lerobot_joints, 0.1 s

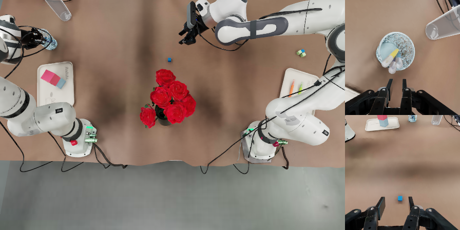R joints -35 43 77 -123 -19 156 -45, 469 -55 234, -1 64 -77, 100 2 0, 50. L joints 15 9 12 -135 -55 151 28, 514 760 131, 42 -18 -89, 64 -64 43, 23. Camera -158 -11 1122, 23 0 -97, 1 -100 0
{"right_j1.pos": -35.5, "right_j2.pos": 43.3, "right_j3.pos": 77.4, "right_j4.pos": -122.6, "right_j5.pos": -19.4, "right_j6.pos": 156.0, "right_j7.pos": -45.5, "right_grip.pos": 56, "left_j1.pos": 15.0, "left_j2.pos": 9.3, "left_j3.pos": 12.5, "left_j4.pos": -135.4, "left_j5.pos": -54.6, "left_j6.pos": 151.4, "left_j7.pos": 27.6, "left_grip.pos": 25}

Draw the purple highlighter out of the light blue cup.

{"right_j1.pos": -35.5, "right_j2.pos": 43.3, "right_j3.pos": 77.4, "right_j4.pos": -122.6, "right_j5.pos": -19.4, "right_j6.pos": 156.0, "right_j7.pos": -45.5, "right_grip.pos": 56, "left_j1.pos": 15.3, "left_j2.pos": 12.2, "left_j3.pos": 12.4, "left_j4.pos": -133.3, "left_j5.pos": -55.5, "left_j6.pos": 153.2, "left_j7.pos": 28.3, "left_grip.pos": 26}
